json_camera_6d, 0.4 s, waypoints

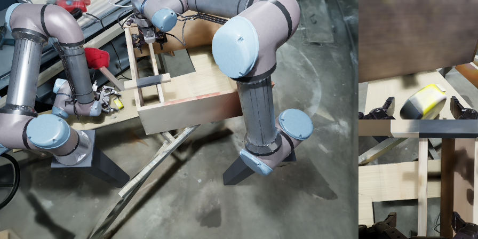R -128 -319 1072, 2 40 92, -98 20 -7, 88. L -326 -89 1273, 86 24 44, -5 92 -40, 87. Camera 1149, 0 -40 -92
{"right": {"position": [-0.128, -0.319, 1.072], "rotation": [0.210, 0.894, -0.396, -0.977, 0.200, -0.067], "gripper": 0.088}, "left": {"position": [-0.326, -0.089, 1.273], "rotation": [0.504, -0.321, -0.802, -0.052, 0.915, -0.400], "gripper": 0.087}}

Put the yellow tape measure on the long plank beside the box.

{"right": {"position": [-0.128, -0.322, 1.065], "rotation": [0.210, 0.900, -0.381, -0.978, 0.194, -0.079], "gripper": 0.087}, "left": {"position": [-0.325, -0.089, 1.274], "rotation": [0.505, -0.329, -0.798, -0.036, 0.916, -0.400], "gripper": 0.087}}
